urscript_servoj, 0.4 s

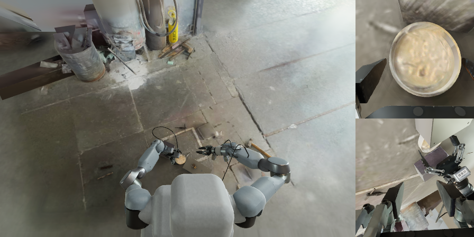R joints -15 38 -74 73 -103 -3 35, 383 -122 132, 16 81 -57, -71 49 50, 49. L joints 43 -70 14 -55 22 -14 62, 334 29 11, -19 -59 -78, -95 30 0, 101. Camera 60 58 1499, 41 -1 -91, -1 -100 0
servoj([-0.2582, 0.6716, -1.2904, 1.2811, -1.8030, -0.0562, 0.6107]) # right
rq_move(131) # right
servoj([0.7518, -1.2156, 0.2460, -0.9545, 0.3795, -0.2511, 1.0908]) # left
rq_move(2) # left

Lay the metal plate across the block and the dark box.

servoj([-0.2701, 0.6784, -1.2884, 1.2389, -1.7609, -0.0317, 0.6766]) # right
rq_move(135) # right
servoj([0.7662, -1.1853, 0.2367, -1.0432, 0.3646, -0.2049, 1.1243]) # left
rq_move(0) # left
